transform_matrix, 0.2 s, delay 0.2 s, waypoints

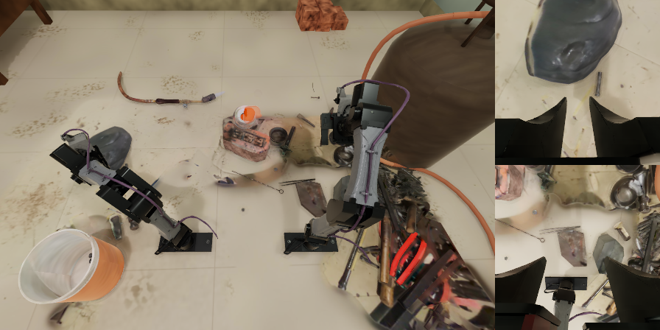R 276 -296 309, 50 0 -87, 2 -100 1, 87. L 275 605 144, 68 38 -62, 49 -87 1, 33. Camera -193 19 944, 51 -1 -86, 0 -100 2
right matrix: 0.865 0.016 0.502 0.276 0.018 -1.000 0.002 -0.296 0.502 0.007 -0.865 0.309; gripper: 0.087
left matrix: 0.537 0.495 0.683 0.275 0.312 -0.869 0.384 0.605 0.784 0.007 -0.621 0.144; gripper: 0.033

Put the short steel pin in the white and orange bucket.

right matrix: 0.865 0.016 0.502 0.276 0.017 -1.000 0.002 -0.296 0.502 0.007 -0.865 0.310
left matrix: 0.588 0.369 0.720 0.319 0.240 -0.929 0.281 0.571 0.772 0.008 -0.635 0.088; gripper: 0.038
